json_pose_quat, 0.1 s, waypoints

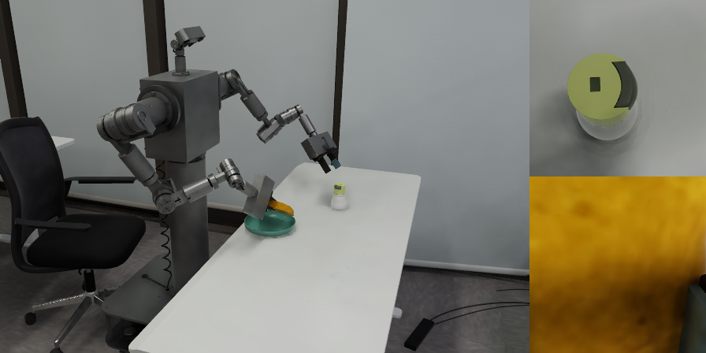R 348 39 97, 19 78 -59, 11 58 80, 23. L 516 321 180, 60 -22 -77, -33 -94 1, 67. Camera 951 -1673 877, -33 88 -34, 94 35 0
{"right": {"position": [0.348, 0.039, 0.097], "rotation": [0.062, 0.094, 0.888, 0.447], "gripper": 0.023}, "left": {"position": [0.516, 0.321, 0.180], "rotation": [0.060, 0.928, -0.158, 0.333], "gripper": 0.067}}

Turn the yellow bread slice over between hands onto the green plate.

{"right": {"position": [0.352, 0.034, 0.087], "rotation": [0.053, 0.118, 0.898, 0.420], "gripper": 0.022}, "left": {"position": [0.516, 0.322, 0.180], "rotation": [0.058, 0.929, -0.157, 0.331]}}
